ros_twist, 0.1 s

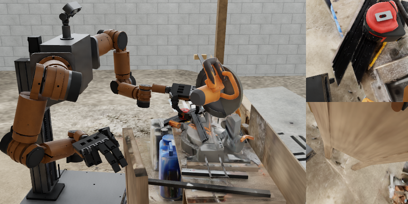R 277 -551 166, 54 0 -84, 0 100 1, 150, tips -94 -46 167, -184 -207 115, -161 -231 111, -37 -90 43, -19 -109 35. L 567 231 104, 6 0 -100, 88 48 5, 70, tips -95 71 152, -117 142 154, -93 162 152, -36 90 43, -18 109 35. Camera 553 -1776 902, -9 93 -34, 99 10 0

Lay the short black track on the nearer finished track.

right_twist: {linear: {x: 0.000, y: 0.000, z: 0.000}, angular: {x: 0.00, y: 0.00, z: 0.00}}
right_gripper: {position: 0.150}
right_thumb: {thumb_x: 0.000, thumb_y: 0.000, thumb_z: 0.000}
right_index: {index_x: 0.000, index_y: 0.000, index_z: 0.000}
right_middle: {middle_x: 0.000, middle_y: 0.000, middle_z: 0.000}
right_ring: {ring_x: 0.000, ring_y: 0.000, ring_z: 0.000}
right_little: {little_x: 0.000, little_y: 0.000, little_z: 0.000}
left_twist: {linear: {x: 0.020, y: -0.045, z: 0.033}, angular: {x: -0.05, y: 0.00, z: 0.08}}
left_gripper: {position: 0.065}
left_thumb: {thumb_x: 0.000, thumb_y: 0.000, thumb_z: 0.000}
left_index: {index_x: 0.023, index_y: -0.028, index_z: 0.000}
left_middle: {middle_x: 0.025, middle_y: -0.032, middle_z: 0.000}
left_ring: {ring_x: 0.000, ring_y: 0.000, ring_z: 0.000}
left_little: {little_x: 0.000, little_y: 0.000, little_z: 0.000}
